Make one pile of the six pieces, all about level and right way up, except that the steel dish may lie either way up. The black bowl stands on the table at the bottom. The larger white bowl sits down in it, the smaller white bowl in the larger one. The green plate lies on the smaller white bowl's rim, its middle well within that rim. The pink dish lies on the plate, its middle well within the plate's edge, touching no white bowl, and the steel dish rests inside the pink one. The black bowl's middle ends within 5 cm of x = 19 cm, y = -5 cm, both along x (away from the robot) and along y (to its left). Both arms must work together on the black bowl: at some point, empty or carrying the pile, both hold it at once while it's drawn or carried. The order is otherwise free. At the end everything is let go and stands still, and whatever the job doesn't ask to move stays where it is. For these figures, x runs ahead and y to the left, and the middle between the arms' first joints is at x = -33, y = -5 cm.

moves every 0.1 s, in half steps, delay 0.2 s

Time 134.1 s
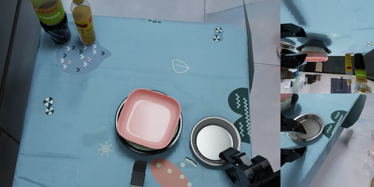C570 R550727293480589542539546420007e610626209 L501717289516537592506407536014e429655201

R485416517494500496493
R489442515
R497476512e500500496
R502496504e498504492
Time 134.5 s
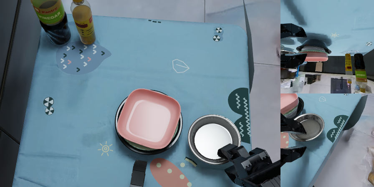C570 R548715293482591536540540418006e612624211 L501717289516537592506407536014e429655201

R500496504
R502496504
R502498506
R502498504
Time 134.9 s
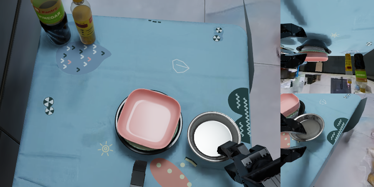C570 R547714293482591536540541418006e611624210 L501717289516537592506407536014e429655201

R500498504
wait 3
R486476503
R472454508
R445436517500498498493
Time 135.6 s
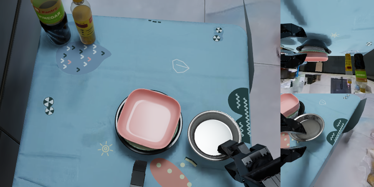C570 R547713294482591536540540418006e611624211 L501717289516537592506407536014e429655201

R429430520
R417450519498498500493
R425478516496500498493
R429492514
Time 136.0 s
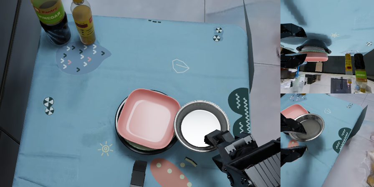C570 R537702297484592536541539418006e607629215 L501717289516537592506407536014e429655201

R431498514496498496493
R429504514496498496493
R429506516496500498493
R443528511496500496493
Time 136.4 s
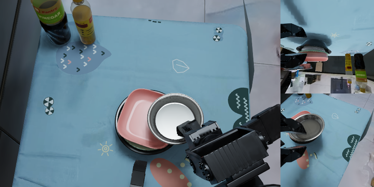C570 R522699300486593533542536417006e595639223 L501717289516537592506407536014e429655201

R457546510
R478538501
R494524498
R500520500
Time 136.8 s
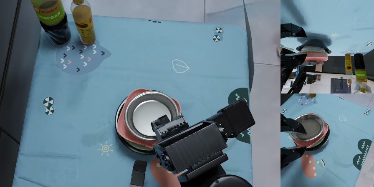C570 R511704303487594532543534416006e584645229 L501717289516537592506407536014e429655201

R498518498
R498514494
R498506496500498500514e507492512
R498504496500498500512e509490514
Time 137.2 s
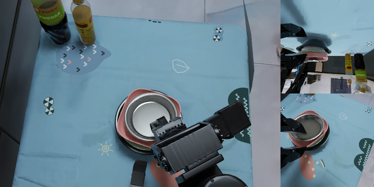C570 R511708303488594532543534416006e583645229 L501717289516537592506407536014e429655201

R504492496500500498510
R503486490
R507464484
R509444479
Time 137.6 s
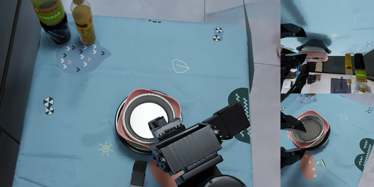C570 R511707303488594532543534416017e584644231 L501717289516537592506407536014e429655201

R503460488
R500486498e510492507
R504502498e508492506
R502502498
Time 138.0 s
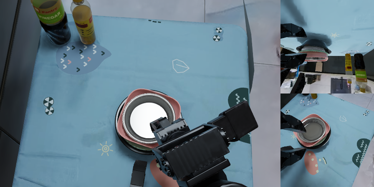C570 R512699300488594532543534416017e587643231 L501717289516537592506407536014e429655201

R502504496
R502502498
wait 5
R504506500506496506500
R510514499513492513500
R522522495519488517500
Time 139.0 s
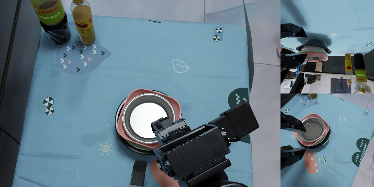C570 R512699300487594533543535417017e589641230 L501717289516537592506407536014e429655201

R524524495525484521500
R526528491525484521500
R528530492523486521500
R528530492523486521500
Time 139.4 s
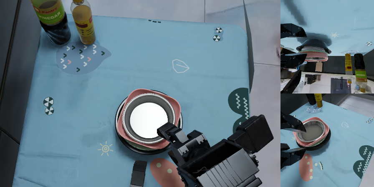C570 R515703300470584545545554429017e600635221 L501717289516537592506407536014e429655201

R532532494525484519500
R532534492525484519500
R532534494523486519500
R524524497513492509500
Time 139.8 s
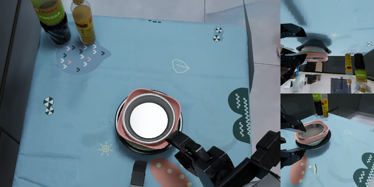C570 R518707299451567555541574447017e609627213 L501717289516537592506407536014e429655201

R522524495510494507495
R514518497517490515495
R520528493513490511500
R512518497506496506500
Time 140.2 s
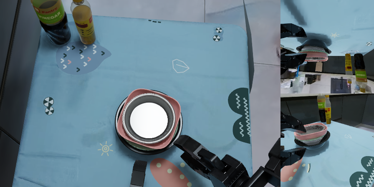C570 R522711299440553559536585461016e610625212 L501717289516537592506407536014e429655201

R506510502506496506500
R504510500510494507500
R512516499510494507500
R510516497508494508500
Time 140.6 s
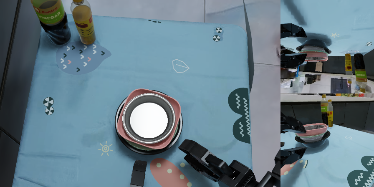C570 R524713298434545560532589468013e609626213 L501717289516537592506407536014e429655201

R510514499508494508500
R506508500506496504500
R502506500
hold
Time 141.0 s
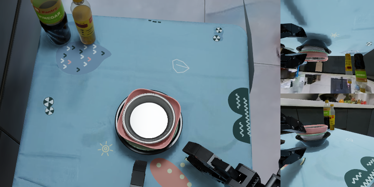C570 R526716298429537560529593476013e608628214 L501717289516537592506407536014e429655201

hold
R487506511 L503506514
R477512517 L505510526
R477510517 L506508528
R485510513 L505508522
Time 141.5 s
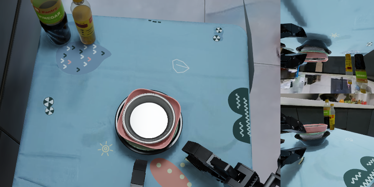C570 R525717299429537560529593477013e607630214 L501718290516537591506407536014e429655202

R487508511 L505508518
R486508509 L503506516
R490506507 L503504512
R492506506 L503504510
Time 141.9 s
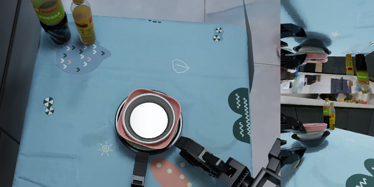C570 R522718302429537560529593477013e604632216 L502719294516537592506407536014e431656204

R490506507 L503506512e501502522
R488506507 L503506514e501504524
R490506507 L503502512
R496504504500500502486 L502502506500500502486
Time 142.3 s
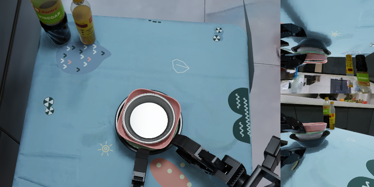C570 R520719303429537560529593477013e602634217 L502720296516537592506407537014e432656207

R498502500500500502486 L502502502500500502486
R500502500500500500492 L502500500498500500492
L500500498498500500495
L502500498500500500495
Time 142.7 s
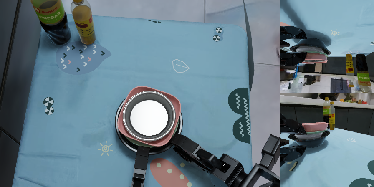C570 R519719304429536560528593477004e601635218 L502720298516537592506407536006e432656208

L502502498500500500495
hold
hold
hold
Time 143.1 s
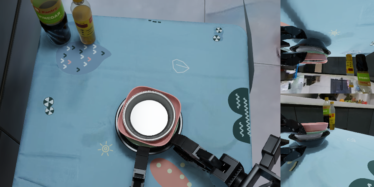C570 R519720304429536560528593477004e601635218 L502720298516537592507407536005e432656209

hold
R498502506 L500500506
R497500514 L501500514
R498500532 L500500530
R498500544498498500496 L500500542
R499500556 L501498554500498500495
R499500560 L501498560
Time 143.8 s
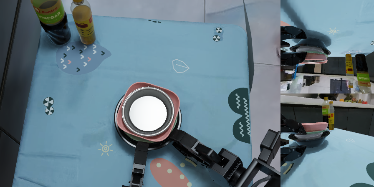C570 R519720308428536559528593477004e600636221 L502720301515537592506407537005e432656211

R499500558500498498496 L501498558500498500495
R499500550 L501498550
R500500542 L502500540502498498495
R500500532 L502500532
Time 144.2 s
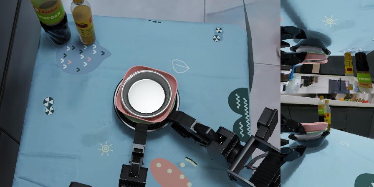C570 R518719319427537558529593477004e596637228 L501720312513538592506407537005e434657217

R499500526500498500496 L501500526e502498528
R499500522 L501500522e500498528
R499500518e486506509 L503498518
R499500514e488508505 L501500514
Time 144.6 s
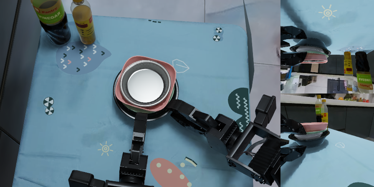C570 R518720325427537557529593477004e593638233 L501720318513537592505407537005e436656221

R501500510 L503500510
R501500510 L503500512
R499500512 L503500514
R499498514 L503500514500498500495
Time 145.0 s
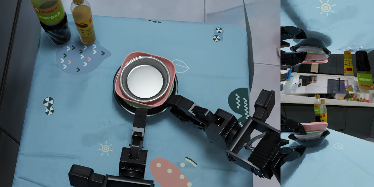C570 R518720328427537557529593477004e591638235 L501720321513537592505407537005e436656223

R498498508 L502500508e503498518
Le497498514
hold
hold
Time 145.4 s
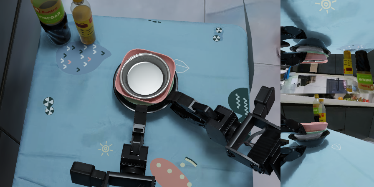C570 R518720330427537557529593477004e590638236 L501720322511537592504407537005e437656225

R498500500500500502514 L502500500500502500514
R498500500500500502509 L502500500500502500509
R506496494500498500507 L500496492500502500506
R518492491 L495490486
